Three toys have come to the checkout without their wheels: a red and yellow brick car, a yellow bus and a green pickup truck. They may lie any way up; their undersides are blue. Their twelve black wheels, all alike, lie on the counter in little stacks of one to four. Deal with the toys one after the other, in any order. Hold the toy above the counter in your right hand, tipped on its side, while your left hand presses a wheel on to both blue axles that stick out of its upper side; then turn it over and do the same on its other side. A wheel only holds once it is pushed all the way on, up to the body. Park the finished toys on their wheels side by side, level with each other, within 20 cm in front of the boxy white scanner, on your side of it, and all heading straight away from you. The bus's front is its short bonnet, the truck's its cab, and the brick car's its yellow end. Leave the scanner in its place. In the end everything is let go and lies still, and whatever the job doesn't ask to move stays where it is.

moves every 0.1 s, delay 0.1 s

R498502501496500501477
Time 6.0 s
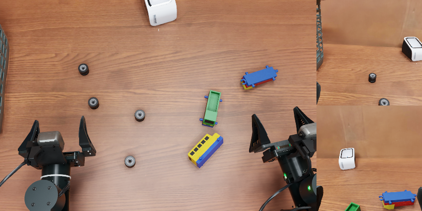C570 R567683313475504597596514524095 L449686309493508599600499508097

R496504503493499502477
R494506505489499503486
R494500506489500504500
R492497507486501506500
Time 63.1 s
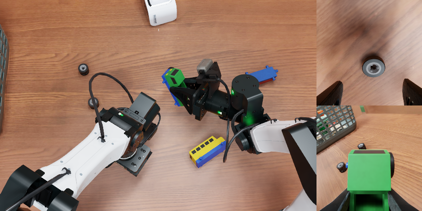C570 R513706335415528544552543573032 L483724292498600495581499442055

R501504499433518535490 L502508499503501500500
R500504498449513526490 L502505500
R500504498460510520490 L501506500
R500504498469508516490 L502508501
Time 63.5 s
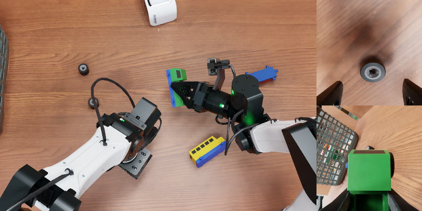C570 R513705335414527543540588524032 L483727292498600497581500441055

R500503498473507514490 L501509500501501500500
R500504498480505510490 L501506500
R500504498488503506490 L501505500
R500504498493501503490 L502506500
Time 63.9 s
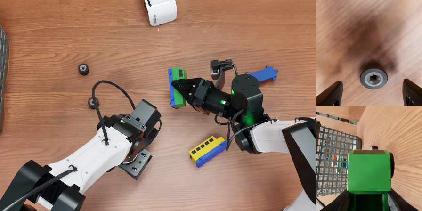C570 R512705334414526543531595503032 L483729292497600498581501441055

R500504498496500501490 L502508500500501499500
R500505498497500500490 L502506500
R500505498 L502503500
R500504498 L502501500
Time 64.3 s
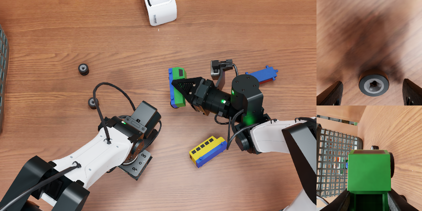C570 R512704335414526543530595502032 L483731291497600497581501441055

R500504498 L502500501
R500504498 L502500500
R500504498
R500503499
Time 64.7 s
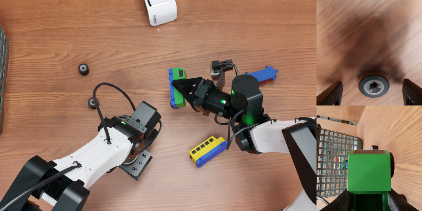C570 R512705334414527543530596501032 L483732291497600498581501441055

R500502499
hold
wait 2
L501499501500500500495
L501499501500500500495
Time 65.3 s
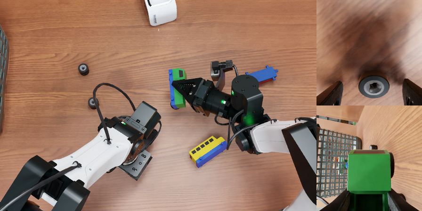C570 R512705334414527543530595500032 L483732291497600498581501441054

L501499501500500499494
L501499501500500499494
L501499501500500500494
L501499501500500500494
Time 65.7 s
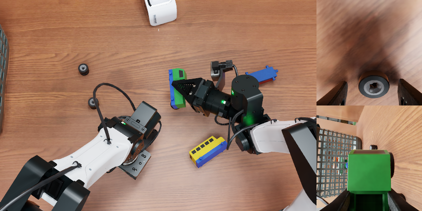C570 R512705334414527543530595500032 L483732291497600498580501441045

L501499501500500499494
L501499501500500499494
L501499501500500500494
L501499501500500500494
